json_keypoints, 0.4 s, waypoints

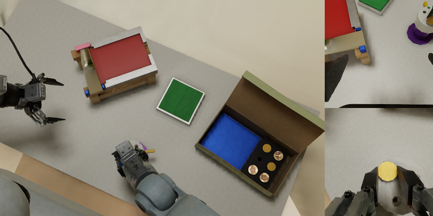R 255 1 126, 29 51 -81, 86 -50 -1, 27. L 300 199 235, 36 -61 -70, -87 -50 0, 101. Camera 140 -180 1380, 22 10 -97, 41 -91 0
{"right": {"points": [220.2, -59.5, 223.6, 234.4, 13.1, 126.2, 275.1, -10.6, 125.9]}, "left": {"points": [257.3, 273.0, 318.8, 248.1, 169.0, 234.3, 352.6, 229.5, 234.7]}}

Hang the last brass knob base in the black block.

{"right": {"points": [221.4, -61.4, 259.4, 248.7, 4.6, 162.4, 266.0, -5.6, 162.5]}, "left": {"points": [256.6, 272.3, 318.7, 247.4, 168.1, 234.1, 352.3, 229.2, 234.7]}}
